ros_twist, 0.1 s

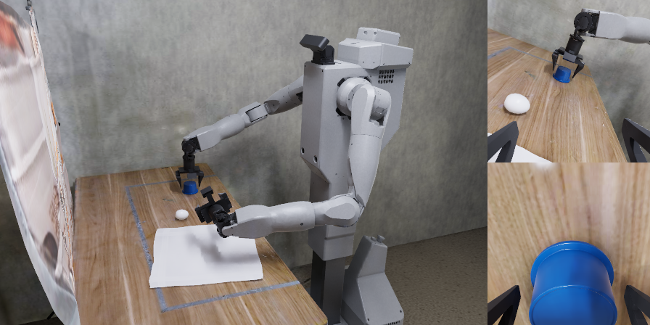R 581 -408 35, 0 0 -100, 100 -9 0, 89. L 601 57 156, 0 -100 1, -93 0 36, 89. Base. Head 0 50. Camera 993 1610 904, -31 -89 -34, -95 33 0

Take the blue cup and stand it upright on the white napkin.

right_twist: {linear: {x: 0.000, y: 0.000, z: 0.000}, angular: {x: 0.00, y: 0.00, z: 0.00}}
right_gripper: {position: 0.087}
left_twist: {linear: {x: 0.000, y: 0.000, z: 0.000}, angular: {x: 0.00, y: 0.00, z: 0.00}}
left_gripper: {position: 0.089}
cmd_vel: {linear: {x: 0.000, y: 0.000}, angular: {z: 0.00}}
head: {pan: 0.00, tilt: 0.00}
